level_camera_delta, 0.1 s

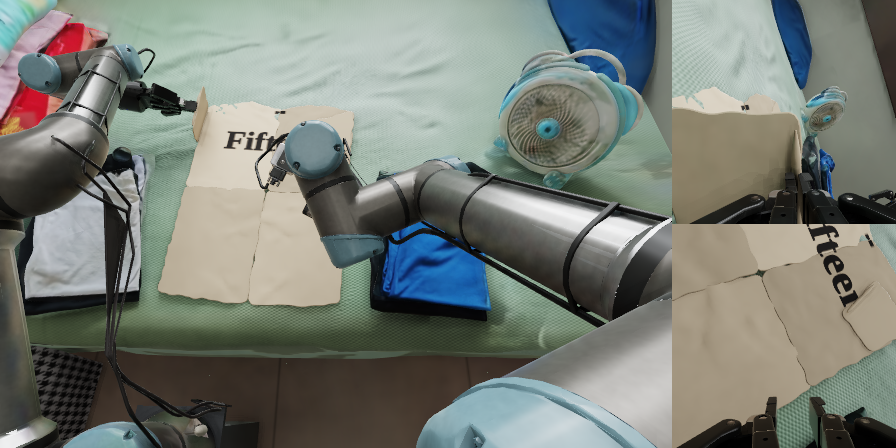R -26 672 410, 3 93 36, 46 -33 82, 30. L -370 707 684, 97 23 -5, 20 -93 -31, 6. Camera 814, -1 89 45, 100 1 0

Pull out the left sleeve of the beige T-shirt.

R488518561490525505501 L488499500499498489515
